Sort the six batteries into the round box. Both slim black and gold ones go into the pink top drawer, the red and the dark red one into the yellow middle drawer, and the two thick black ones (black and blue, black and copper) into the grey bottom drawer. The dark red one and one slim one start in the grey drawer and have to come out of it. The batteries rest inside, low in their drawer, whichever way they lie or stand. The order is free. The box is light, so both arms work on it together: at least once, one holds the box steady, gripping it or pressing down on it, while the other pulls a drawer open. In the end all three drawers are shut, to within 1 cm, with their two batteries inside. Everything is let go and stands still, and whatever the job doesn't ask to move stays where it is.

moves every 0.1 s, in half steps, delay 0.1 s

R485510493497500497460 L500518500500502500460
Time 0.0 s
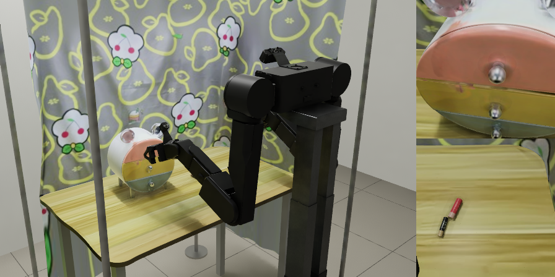C520 R542669741451564559578502563097e616678667 L448667665437537568574503567099e517678571

R470520486494500495460 L502540501501504498460
R445532472491500495460 L502572501498508496460
R430544465487498494468 L502596494494510495469
R430546462485496493484 L501600490492508494485
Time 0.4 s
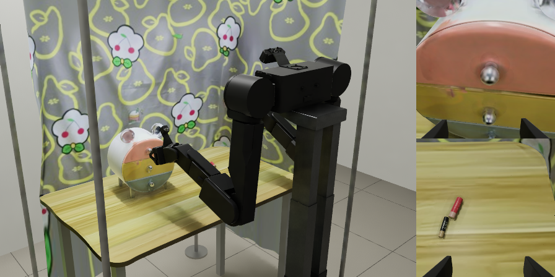C520 R537672739454566559579500561045e612679666 L448671667439532572577502564044e517678569

R435544469486498491495 L502596491492508494495
R433544467486498491500 L504594495495510493500
R429548464486498491500e458496509 L505598494495510493500
R449534473491498495500e482496519 L503576490492506494500
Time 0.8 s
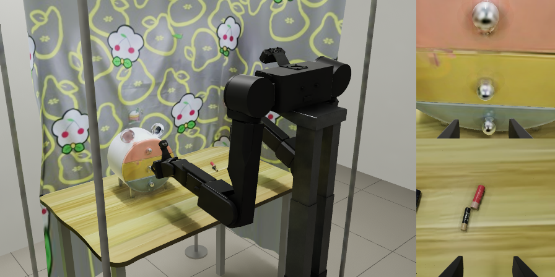C520 R524680733458574553580502560034e601679665 L447687668445532577581501558033e515677566

R454534474492496491500 L505572494492506494500
R451540474491500489500 L502570501497508497500
R432546466486498491500 L499584502495508496500
R446532468488496495500e473492519 L497564497494504495500
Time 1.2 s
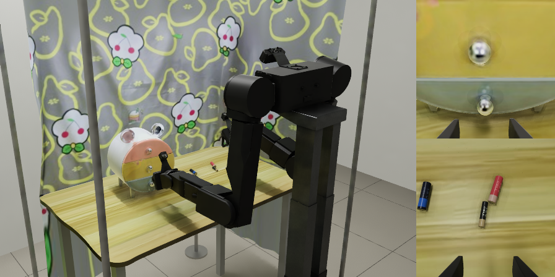C520 R517685730462578550580501560034e596678666 L448698668449533579584501554033e514676565

R454534471491498492500e478490529 L491534508495502496500
R453540479495496488500 L486512520
R444550474490498487500 L482508527
R456534471491498492500 L489510517
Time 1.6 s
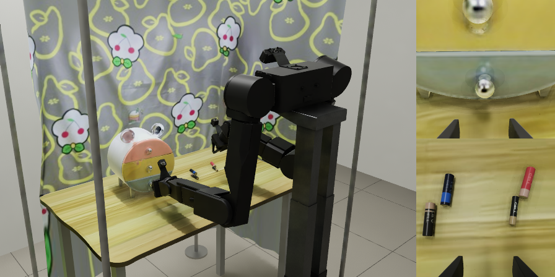C520 R506692725466583545581501559034e589676670 L446704670450535579585500553033e512676566

R450532466491496492500e466486521 L498510506
R448538472491500489500e462482533 L502506504
R439542473492496488500 L500504503
R463536479492498491500 L502504504
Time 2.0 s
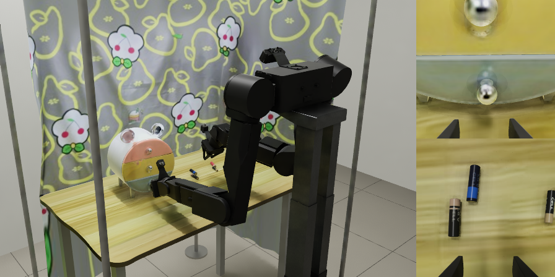C520 R498696721469586541581501559034e582674672 L445705670450536579585500553033e511676568

R466538472491498492500 L502504504
R469538481494498495500e477484528
R468536486494498495500e478480539
R480528499501496490500
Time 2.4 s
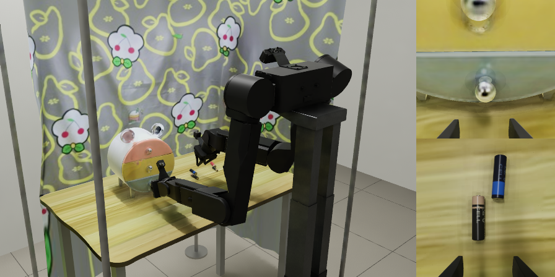C520 R490702716470588536581503559034e576671673 L446706670451536579585500553033e510676568

R496530505498500493500
R501526498497500495500
R501522498e499490526
R496518502e499488533
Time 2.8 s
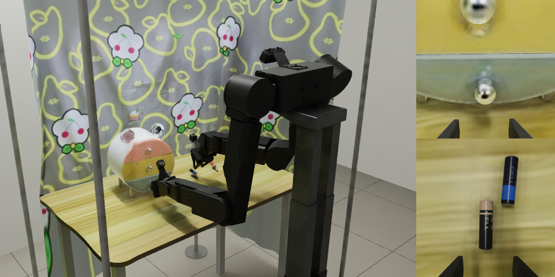C520 R487706716472590535581502559034e573669677 L446706671451536579585500553033e510676568

R500516516505496494500
R510524516502500494500
R509528511
R509524508e503492524
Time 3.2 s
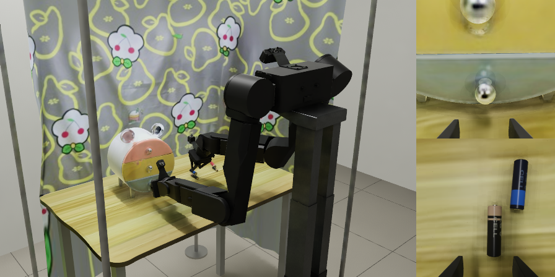C520 R485707717472589536580502560034e572667680 L446706671451536579585500553033e510676568

R508516506e503492524
R510506513504498495500
R511508509
R509508508
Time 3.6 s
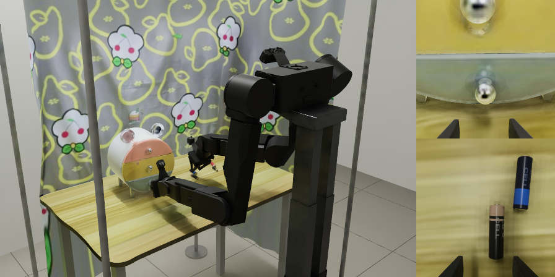C520 R485709717472589534580502560034e572667682 L446706671451536579585500553033e510676568

R511508509
R508506506
R505504504
hold
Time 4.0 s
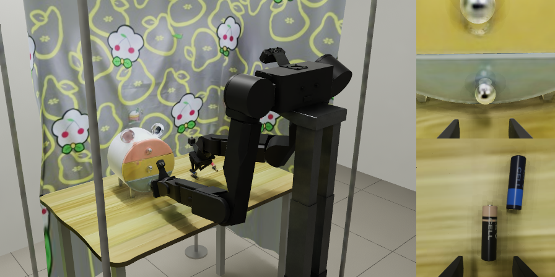C520 R486710718473590535580501560034e572667683 L446706671451536579585500553033e510676568

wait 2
R498514506 L489502517
R495526512 L479506537500502500500
R496536515 L478508539
R493536512 L484510528
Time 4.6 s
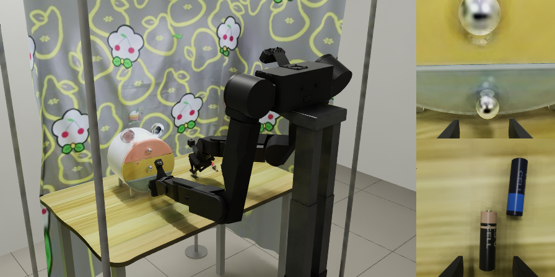C520 R486713720473589536580500561034e572666684 L442706675451536579585501552033e507676571

R494528508e484486513 L494520513
R487520497497504500500e483486511 L500518513
R487510500 L500510513
R493512496 L501504511
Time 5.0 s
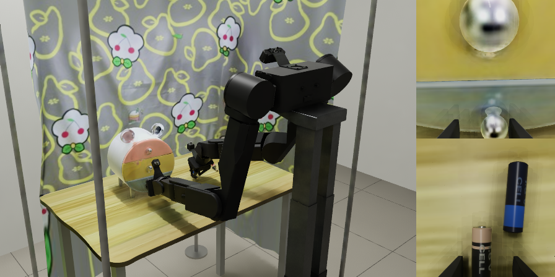C520 R485718723473589536581500559034e570664686 L440708678451536579585501552033e504676575

R494510492 L505504509
R491506489 L508504506
R488502490 L508502506
R489504488e492490509 L506500505
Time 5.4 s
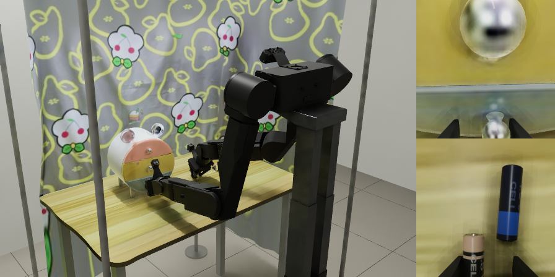C520 R485719724474589537581499559034e569663687 L439708678451536579585502552033e504675576

R490504487496498502473e493490512 L506500505501502498475
R495504491501494498473 L506500505501502498475
R506506500501500498485 L502500501501498498488
R507508498500500497495 L498500499500498500492
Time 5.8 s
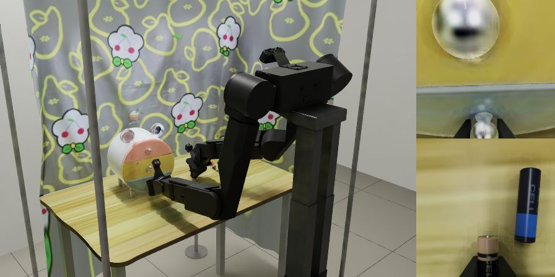C520 R483719722472589536580501560013e567661688 L440708679452536580586501551017e504676576

R507508498498500499495 L509500484500500500492
R507508498498500499494 L517500467500500500492
R506496500e504494514 L529500444
R504484501e506492518 L543502427
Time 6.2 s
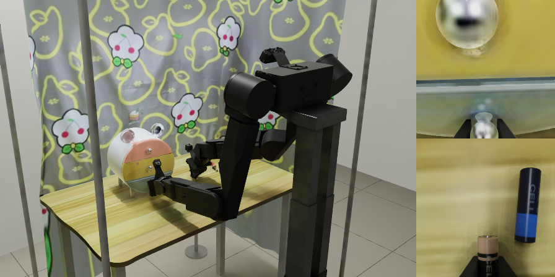C520 R483719722472589535581501559013e568661688 L442708677451536579585501552017e506676574

R503482503 L536500442
R496466499 L533500442
R490448494 L534498437
R481446495505496507490 L533500442
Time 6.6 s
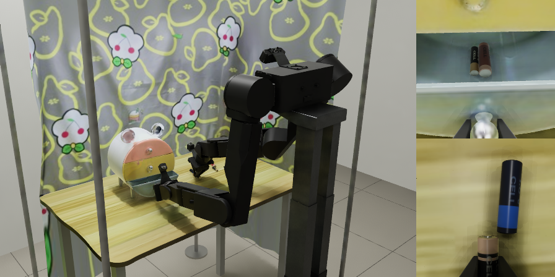C520 R486717723477591534581499558013e569660691 L449709668451536579585500552017e512676565

R481456495504496508490 L530500449
R487468494e500490516 L523500454
R488472498e499488517 L526500454
R487470503 L521500460
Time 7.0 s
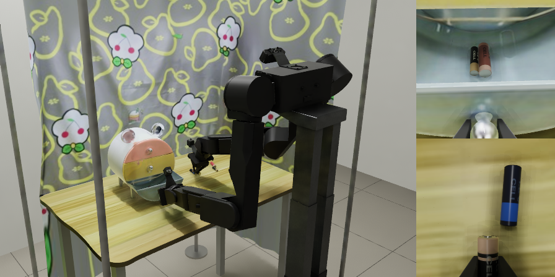C520 R486713722475591534581500559013e570660693 L454709660451536580585500552017e517675558

R483470499 L516500466
R483474496 L511500475
R486478498 L509500476
R486480498 L511500475
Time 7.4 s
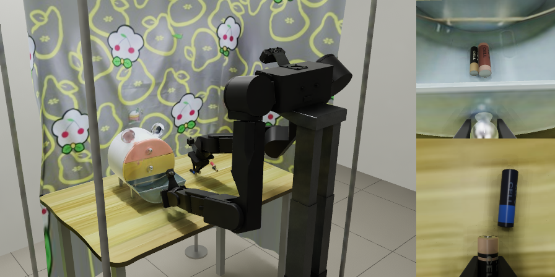C520 R485712722475590535581500559013e570659694 L456709656451536580585500552017e520674554

R486480498 L513500472
R486480498e494490510 L513500472
R488484498e493488512 L512500473
R493490502 L509500476
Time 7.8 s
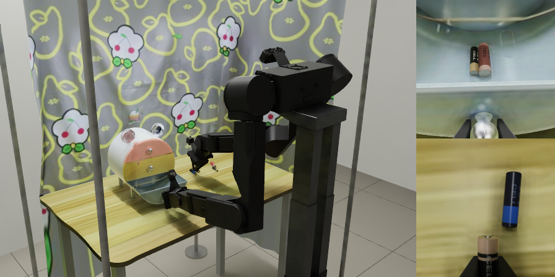C520 R484710722474590535580501559013e570659695 L458709654451536580585500552017e521673552

L507500480
L503500484
L503500484
L504500485
L504500485
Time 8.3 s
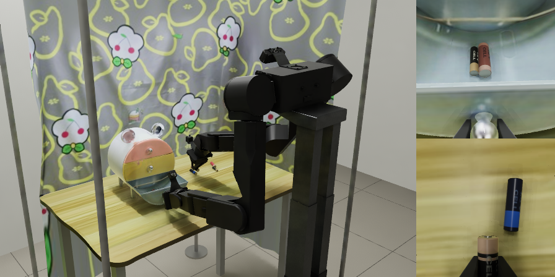C520 R484709722473590535580501560013e570658696 L458709653451536580585500552017e522673551

L502498488
L498498493
L498498496
hold
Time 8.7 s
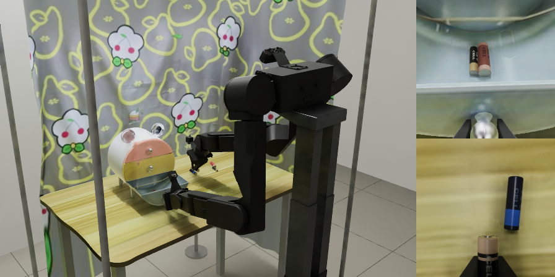C520 R484709722473590535580501560013e570658696 L459709651452536580586500551017e522672549

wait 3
L497498500500500500521
L497498500500500500521
L497500500500500500515
L500504500
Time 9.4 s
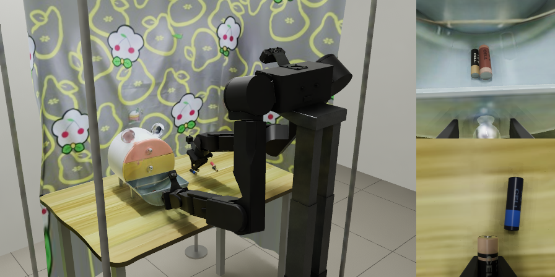C520 R484709722473590535580501560013e570658696 L459708651452536580586501551035e522672549

L500504500
L500504500
hold
L504484495
L508466491
L514438502497506513500
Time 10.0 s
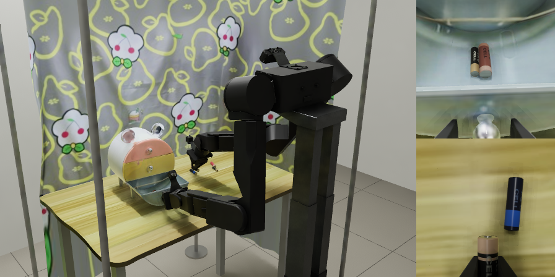C520 R484709722473590535580501560013e570658696 L459707651452537580586500551036e522672549

L518424515492514522500
L521422534490520528500
L524428543487522531500
L526440550487524528500
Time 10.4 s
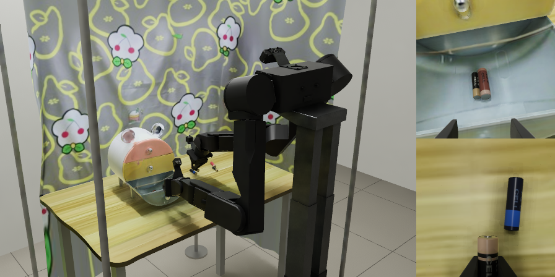C520 R484709722473590535580501560013e570658696 L462695653454538580589519542036e519670546

L519438555490524528500
L508444546487524528500
L508458538485526527500
L505470531484526526500
